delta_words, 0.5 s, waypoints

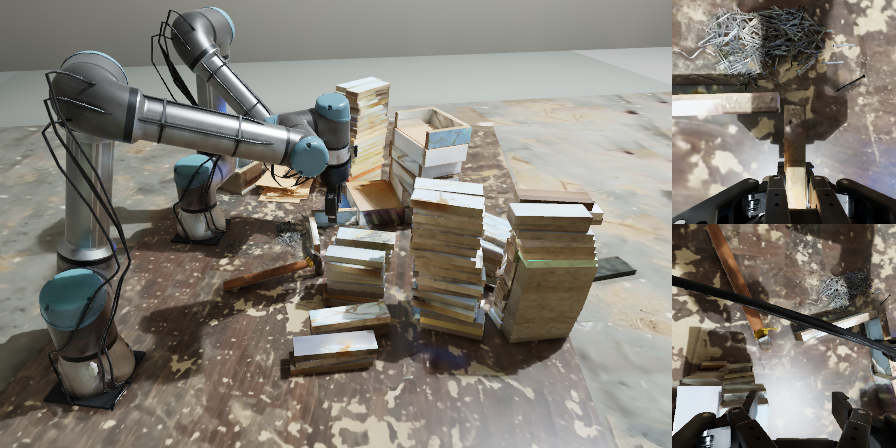R -1 616 1112, 2 98 22, 15 -22 96, 75. L -9 778 1384, 0 100 0, -10 0 99, 20. Camera 819, 0 51 86, 100 0 0

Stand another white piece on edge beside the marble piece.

R right 9 down 2 near 25 tipnear 10 cw 2 tipleft 1 close 1 L left 1 up 4 tipaway 0 open 24
